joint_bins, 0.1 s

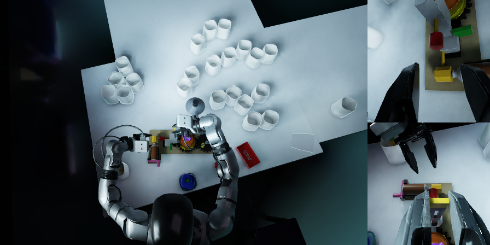R joints -82 -29 28 35 20 33 77, 364 18 237, 1 84 -54, 100 -1 0, 18. L joints -42 54 -14 14 -3 -5 -70, 345 135 137, 33 -70 -63, -89 -1 -45, 42. Camera 77 -22 1150, 33 0 -94, -1 -100 0

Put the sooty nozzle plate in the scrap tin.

128 127 128 126 128 130 127 0 128 128 128 128 128 128 128 134
